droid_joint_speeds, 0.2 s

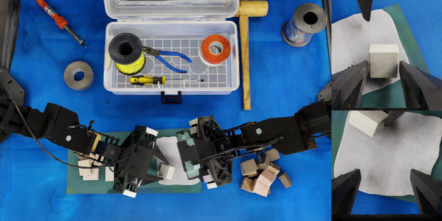R joints 16 12 35 3 12 -3, -117 -49 29, -14 51 -85, 96 27 0, 52. L joints -18 17 40 0 -19 0, -146 19 32, -25 -75 -61, -95 31 0, 29. Camera -159 6 785, 20 1 -98, 1 -100 -1

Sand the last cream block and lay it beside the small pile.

[0.01, 0.05, 0.02, 0.00, -0.07, 0.00, 0.16, 0.00, 0.06, 0.00, -0.01, -0.07, 0.01, 1.00]
